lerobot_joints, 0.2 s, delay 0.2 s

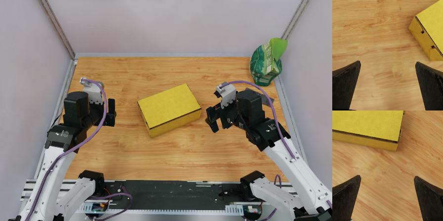R joints 26 52 54 -37 -7 -5, 245 -165 219, 67 47 -58, 58 -82 0, 88. L joints -10 46 54 -43 -1 -1, 249 264 230, 80 -13 -58, -16 -99 1, 87. Camera -162 10 956, 50 2 -87, 1 -100 -1
{"right_j1.pos": 25.6, "right_j2.pos": 52.0, "right_j3.pos": 53.7, "right_j4.pos": -36.7, "right_j5.pos": -7.4, "right_j6.pos": -5.5, "right_grip.pos": 99, "left_j1.pos": -10.4, "left_j2.pos": 46.3, "left_j3.pos": 54.2, "left_j4.pos": -43.0, "left_j5.pos": -0.9, "left_j6.pos": -0.6, "left_grip.pos": 98}

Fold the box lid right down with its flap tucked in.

{"done": true}
